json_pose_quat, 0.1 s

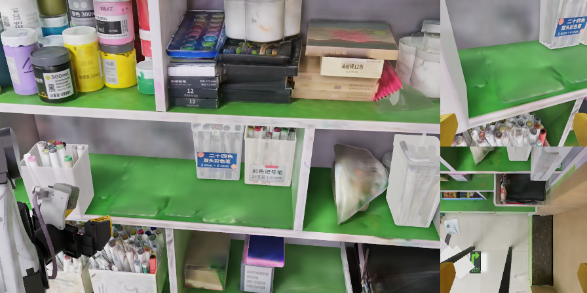R 277 -286 364, 47 -1 -88, 1 -100 1, 94. L 444 366 58, 94 -31 -13, -31 -95 1, 88. Camera -213 21 624, 86 10 -51, 12 -99 0
{"right": {"position": [0.277, -0.286, 0.364], "rotation": [0.005, 0.970, 0.006, 0.242], "gripper": 0.094}, "left": {"position": [0.444, 0.366, 0.058], "rotation": [0.108, 0.744, -0.116, 0.649], "gripper": 0.088}}

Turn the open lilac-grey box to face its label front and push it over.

{"right": {"rotation": [0.005, 0.970, 0.006, 0.243]}, "left": {"position": [0.432, 0.396, 0.056], "rotation": [0.119, 0.746, -0.122, 0.644], "gripper": 0.087}}
